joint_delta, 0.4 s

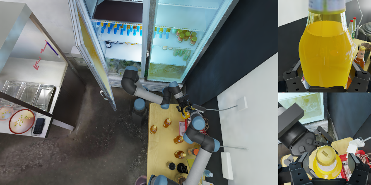R joints -207 -82 65 -107 -87 -4, 357 139 508, 37 45 -82, 77 -64 -1, 62. L joints -165 -106 128 -174 -133 20, 359 151 378, 17 -93 -34, -98 -18 0, 67. Camera -157 -30 1695, 12 35 -93, 95 -32 0

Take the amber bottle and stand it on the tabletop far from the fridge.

R504507507489493501460 L500500500500500500460
